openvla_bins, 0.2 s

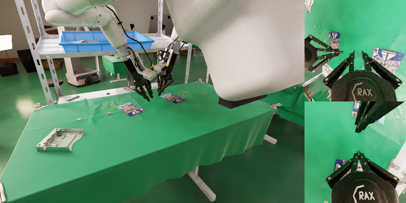R 43 -45 930, -29 92 25, -78 -38 50, 0. L -14 -20 860, 40 75 52, -59 65 -48, 26. Camera 381, 0 -92 -40

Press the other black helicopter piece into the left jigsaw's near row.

117 135 117 125 117 136 0 108 134 121 128 136 147 67
